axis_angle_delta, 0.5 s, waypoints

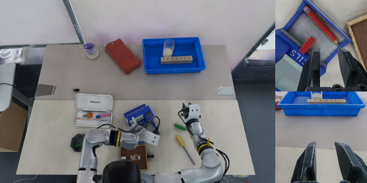R 365 -313 127, 94 3 -34, 3 -100 0, 24. L 232 -85 87, 11 -20 -97, -87 44 -19, 22. Camera 36 -45 1039, 42 -3 -91, -7 -100 0

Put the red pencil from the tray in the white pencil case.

right position: 0.0 0.0 0.0; gripper: 2.4
left position: -0.5 1.3 -2.0; rotation: -0.53 0.14 0.84 39.8; gripper: 2.2
